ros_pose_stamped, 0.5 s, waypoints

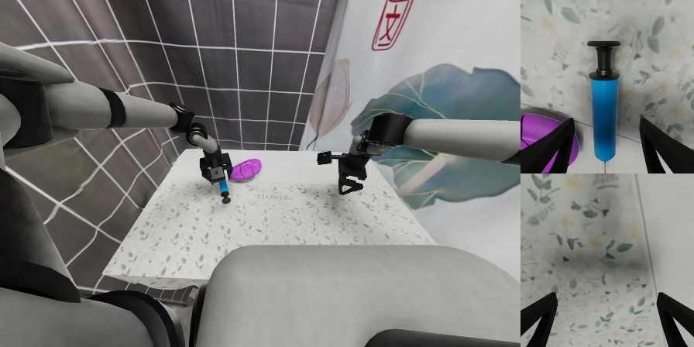R 402 -227 84, 0 0 -100, 94 -34 0, 89. L 434 218 66, -13 -4 -99, -33 95 0, 58. Base. Camera 65 62 484, 69 1 -72, 0 -100 -1
right_pose: {position: {x: 0.4023, y: -0.2273, z: 0.0836}, orientation: {x: -0.819, y: -0.574, z: 0.000, w: 0.000}}
right_gripper: {position: 0.0890}
left_pose: {position: {x: 0.4343, y: 0.2177, z: 0.0664}, orientation: {x: 0.165, y: -0.984, z: 0.009, w: 0.070}}
left_gripper: {position: 0.0583}
base: {forward: 0.0000, left: 0.0000, turn_left: 0.000}

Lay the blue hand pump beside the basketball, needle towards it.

right_pose: {position: {x: 0.4023, y: -0.2274, z: 0.0837}, orientation: {x: -0.818, y: -0.575, z: -0.001, w: -0.001}}
left_pose: {position: {x: 0.4277, y: 0.2160, z: 0.0206}, orientation: {x: 0.159, y: -0.984, z: 0.007, w: 0.078}}
left_gripper: {position: 0.0599}
base: {forward: 0.0000, left: -0.0001, turn_left: 0.000}
